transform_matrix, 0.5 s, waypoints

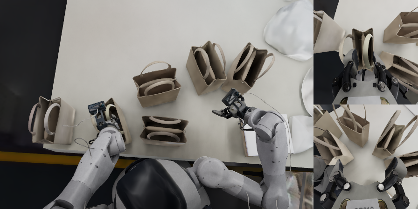R 252 -438 365, 76 33 -56, 40 -92 -1, 126. L 390 61 350, 60 -5 -80, -7 -100 0, 40. Camera 114 -61 1510, 20 -9 -97, -41 -91 0
right matrix: 0.521 0.395 0.757 0.252 0.212 -0.918 0.334 -0.438 0.827 -0.013 -0.562 0.365; gripper: 0.126
left matrix: 0.794 -0.074 0.604 0.390 -0.057 -0.997 -0.046 0.061 0.606 0.002 -0.796 0.350; gripper: 0.040

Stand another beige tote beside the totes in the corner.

left matrix: 0.796 -0.066 0.602 0.390 -0.049 -0.998 -0.044 0.061 0.603 0.005 -0.798 0.345; gripper: 0.000
